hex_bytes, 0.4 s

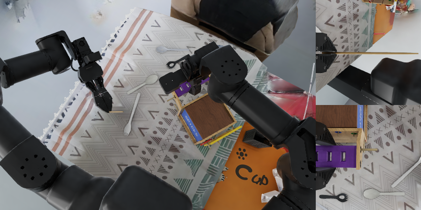R 113 856 266, 1 100 0, -49 1 87, 44. L -187 887 179, 41 35 -84, -81 -29 -51, 4. Camera 1035, 0 98 21, 100 0 0

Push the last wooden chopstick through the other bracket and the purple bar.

800800800800800800FFF8C28E97A389B89A220FFF
